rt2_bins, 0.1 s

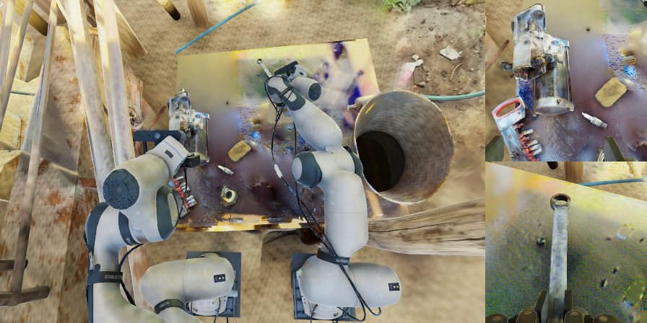R 907 -64 47, 65 40 -65, 52 -85 0, 19. L 353 269 419, 51 0 -86, -1 -100 -1, 89. Camera 75 25 1150, 34 6 -94, 2 -100 -6

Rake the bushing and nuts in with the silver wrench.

0 128 128 128 128 128 128 254 128 128 128 128 128 128 0
